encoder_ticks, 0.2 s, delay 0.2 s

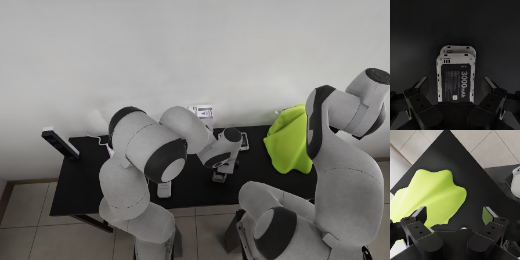R joints -26 -44 -14 -148 -10 106 55, 241 -461 351, 2 -2 -100, -72 70 -3, 85. L joints -25 10 -25 -151 16 156 82, 258 -97 50, 0 6 -100, 19 98 6, 80. Camera -169 33 1129, 52 -1 -85, -6 -100 -2
1748,1549,1887,364,1930,3257,2676,85,1762,2162,1764,336,2225,3823,2982,80

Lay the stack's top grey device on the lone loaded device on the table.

1748,1549,1887,364,1930,3257,2676,85,1769,2183,1779,329,2235,3870,2994,80
